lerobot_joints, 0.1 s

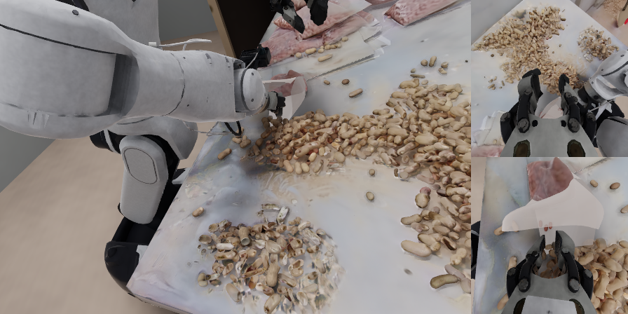R joints 1 -59 -39 -104 -22 -3 5, 308 42 46, 4 74 -67, 100 -6 0, 19. L joints 10 -46 -11 -117 14 17 -44, 435 -4 256, 45 -60 -66, -80 -60 0, 33. Camera 507 -574 476, -39 65 -65, 92 24 -31
{"right_j1.pos": 1.4, "right_j2.pos": -58.8, "right_j3.pos": -39.4, "right_j4.pos": -103.8, "right_j5.pos": -21.9, "right_j6.pos": -3.2, "right_j7.pos": 5.5, "right_grip.pos": 16, "left_j1.pos": 9.9, "left_j2.pos": -45.8, "left_j3.pos": -10.6, "left_j4.pos": -116.9, "left_j5.pos": 13.8, "left_j6.pos": 17.3, "left_j7.pos": -43.8, "left_grip.pos": 28}

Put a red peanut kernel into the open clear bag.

{"right_j1.pos": 7.6, "right_j2.pos": -51.4, "right_j3.pos": -40.4, "right_j4.pos": -110.8, "right_j5.pos": -22.1, "right_j6.pos": -5.8, "right_j7.pos": 7.0, "right_grip.pos": 17, "left_j1.pos": 9.9, "left_j2.pos": -45.8, "left_j3.pos": -10.6, "left_j4.pos": -116.9, "left_j5.pos": 13.8, "left_j6.pos": 17.3, "left_j7.pos": -43.8, "left_grip.pos": 28}
